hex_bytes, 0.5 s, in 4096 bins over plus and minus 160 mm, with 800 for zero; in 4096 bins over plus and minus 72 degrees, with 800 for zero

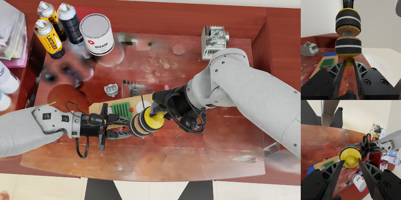R 22 704 243, -53 85 0, -85 -53 3, 45. L -49 825 241, 98 21 0, 0 -1 -100, 22. Camera 972, 0 93 38, 100 0 0

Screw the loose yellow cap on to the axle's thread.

8027F08038067F880296A800800800800800800FFF
